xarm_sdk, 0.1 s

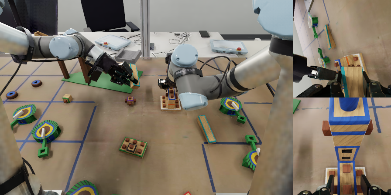R 545 -138 93, 52 -1 -85, -3 -100 -1, 46. L 514 39 151, -19 -79 -58, 28 52 -81, 32. Camera -67 -31 587, 74 2 -67, 2 -100 -1
right.set_servo_cartesian([545.5, -138.2, 92.7, -179.5, -31.6, -1.8])
right.set_gripper_position(446)
left.set_servo_cartesian([514.0, 38.6, 151.3, -125.6, 7.3, 161.2])
left.set_gripper_position(310)

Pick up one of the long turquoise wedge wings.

right.set_servo_cartesian([545.3, -123.0, 110.0, -176.0, -30.1, -1.2])
right.set_gripper_position(450)
left.set_servo_cartesian([513.6, 38.6, 151.5, -125.6, 7.1, 161.3])
left.set_gripper_position(0)
